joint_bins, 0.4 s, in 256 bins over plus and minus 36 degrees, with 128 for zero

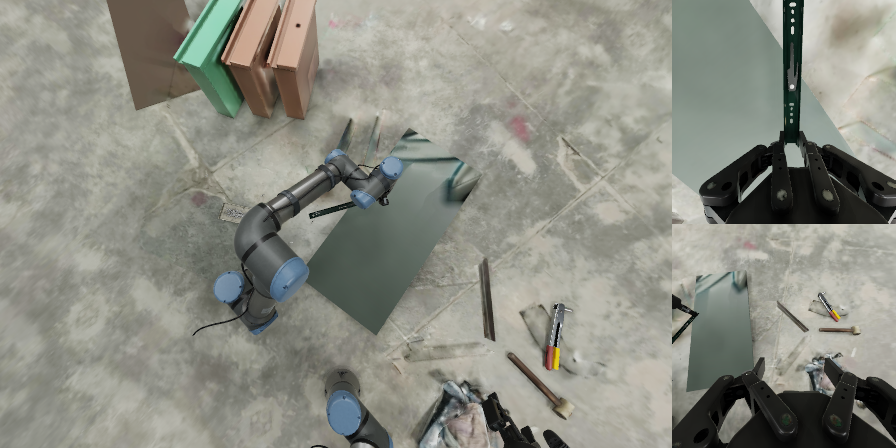R joints -93 -65 -86 -91 90 -3, 368 -453 556, 46 -3 -89, -2 -100 2, 87. L joints -91 -121 -80 -69 90 -153, 684 153 127, 0 0 -100, 48 88 0, 24. Camera 304 33 1230, 14 14 -98, 70 -71 0

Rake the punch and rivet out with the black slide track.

128 128 128 128 128 128 254 66 115 146 124 128 203 0
